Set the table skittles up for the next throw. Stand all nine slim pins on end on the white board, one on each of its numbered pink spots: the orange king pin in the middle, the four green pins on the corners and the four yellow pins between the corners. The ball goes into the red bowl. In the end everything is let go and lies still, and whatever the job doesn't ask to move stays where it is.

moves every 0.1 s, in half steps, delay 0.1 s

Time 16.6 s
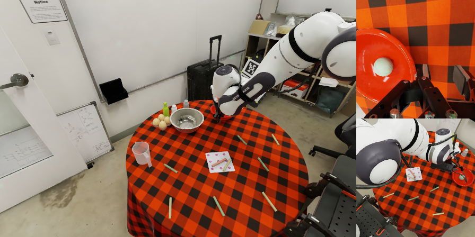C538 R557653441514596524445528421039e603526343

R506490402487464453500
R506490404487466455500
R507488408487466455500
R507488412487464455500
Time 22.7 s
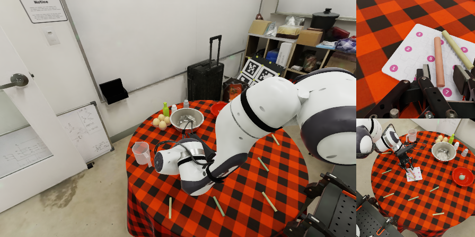C538 R542670377571559539549500413038e574546314

R500500500500500500464
R502502498500500500474
R502502498500500500484
R502502498500500500490
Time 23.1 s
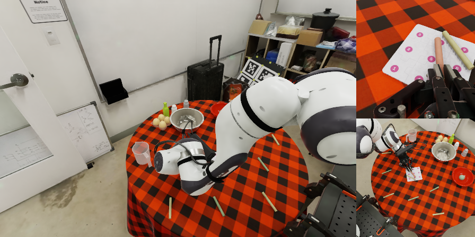C538 R542670377571559539549500413010e574546314

R502502498500500500490
R502502498500500500490
R500490498
R497478496
R495464497491498509490
R495450497485496518490
R496444499474494530490
R502444498465492539490
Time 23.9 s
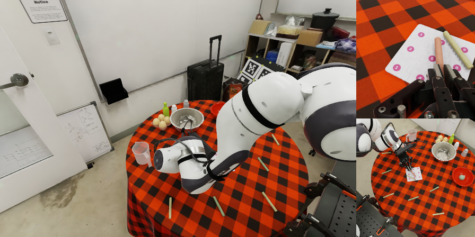C538 R540667377568562539550500413010e575541315

R510446497460492544490
R517448493458492545490
R519450489458490545490
R516452485458490545490
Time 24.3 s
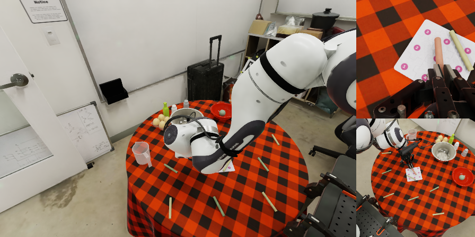C538 R539662379553580530553497415010e583526321

R512452484460488546490
R510452486460488546490
R510452488463486548490
R509450493463486548490
